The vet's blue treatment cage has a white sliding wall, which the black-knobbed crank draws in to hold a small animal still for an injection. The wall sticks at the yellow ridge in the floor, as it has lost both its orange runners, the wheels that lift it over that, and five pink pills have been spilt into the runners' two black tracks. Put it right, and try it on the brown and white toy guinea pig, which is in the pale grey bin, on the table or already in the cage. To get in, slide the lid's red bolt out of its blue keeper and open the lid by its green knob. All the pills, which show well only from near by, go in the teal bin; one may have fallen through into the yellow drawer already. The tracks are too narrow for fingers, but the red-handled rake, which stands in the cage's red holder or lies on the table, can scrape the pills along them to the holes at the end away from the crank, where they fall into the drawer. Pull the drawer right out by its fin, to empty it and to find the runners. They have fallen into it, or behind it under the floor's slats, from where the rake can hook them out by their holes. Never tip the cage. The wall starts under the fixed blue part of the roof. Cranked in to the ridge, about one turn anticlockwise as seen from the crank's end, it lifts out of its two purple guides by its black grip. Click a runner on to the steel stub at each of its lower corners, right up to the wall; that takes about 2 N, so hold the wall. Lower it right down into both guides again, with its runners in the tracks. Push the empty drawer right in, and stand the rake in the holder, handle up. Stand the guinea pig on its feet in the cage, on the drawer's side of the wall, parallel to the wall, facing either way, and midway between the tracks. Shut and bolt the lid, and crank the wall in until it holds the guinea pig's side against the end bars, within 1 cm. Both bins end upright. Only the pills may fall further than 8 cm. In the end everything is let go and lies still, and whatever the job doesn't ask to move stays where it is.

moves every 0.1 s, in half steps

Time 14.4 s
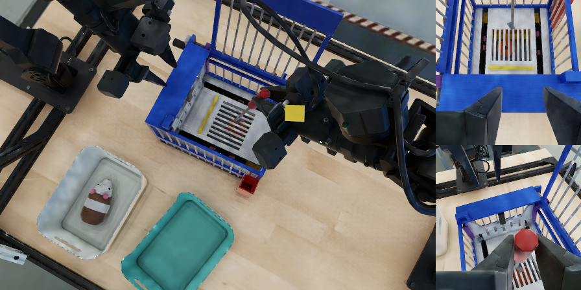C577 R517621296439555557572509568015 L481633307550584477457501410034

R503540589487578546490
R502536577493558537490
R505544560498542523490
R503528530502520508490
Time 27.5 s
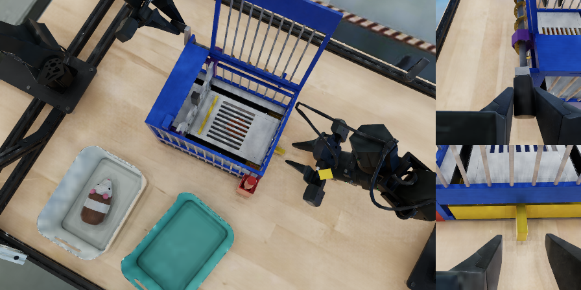C577 R540675282429562534543500590033 L485646339569565467457499410016

L518530538
L514542529
L505550511
L498552496
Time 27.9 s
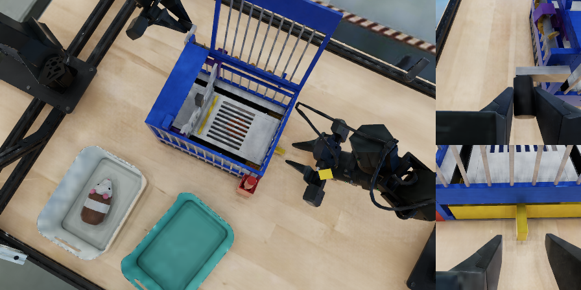C577 R540675282429562534543500590033 L487654343569565467457499410016

L490544480
L484538468
L484522468
L486510471
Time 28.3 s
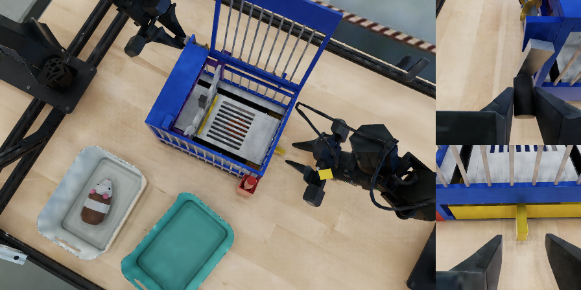C577 R540675282429562534543500590033 L484660338569564467457499410016

L493502486
L497500495
L499500498501500502514
L500502500501500502513
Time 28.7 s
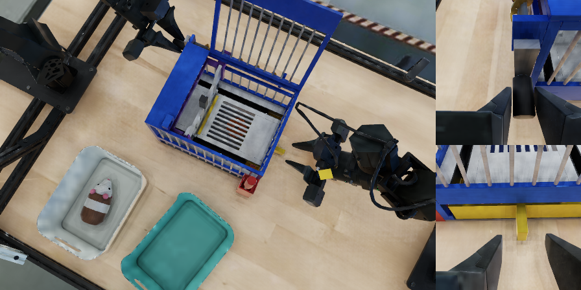C577 R540675282429562534543500590033 L484661336569565467457499410023

L500500500500500500509
hold
hold
hold
R486510507500500500492 L478478509
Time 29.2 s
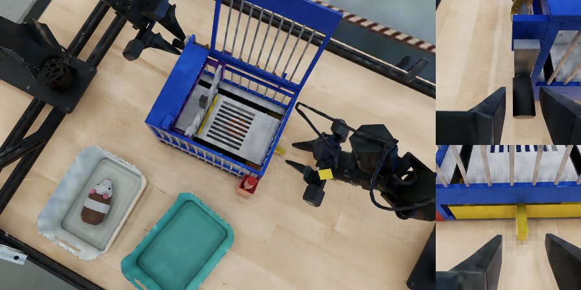C577 R540675283429562533543500590032 L483660337569565468457500410028

R469518515501500502492 L456458519503498501500
R466522517501500502491 L444420505507496510500
R471520514 L442392486511494519500
R484512508500500500476 L497394462516508523500
